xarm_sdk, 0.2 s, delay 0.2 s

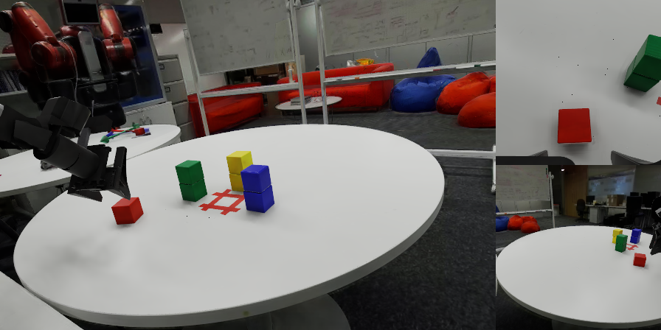R 370 69 85, 69 29 -67, 39 -92 0, 74. Camera 45 -583 328, 75 57 -32, 55 -82 -16
arm.set_servo_cartesian([370.5, 68.9, 85.0, -179.7, -48.1, 22.5])
arm.set_gripper_position(850)

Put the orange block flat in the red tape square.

arm.set_servo_cartesian([368.3, 78.3, 70.8, -180.2, -48.8, 24.1])
